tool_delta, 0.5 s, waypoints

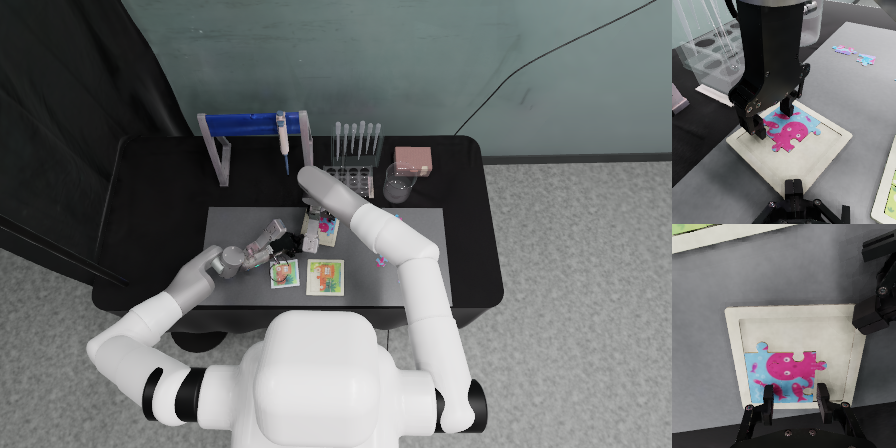R -35 1163 496, 3 99 10, -98 1 19, 41. L -101 1169 428, 73 47 50, 56 0 -83, 0. Camera 1186, 1 93 38, 100 -1 0

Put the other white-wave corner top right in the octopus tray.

R577349469499507504510 L500500500
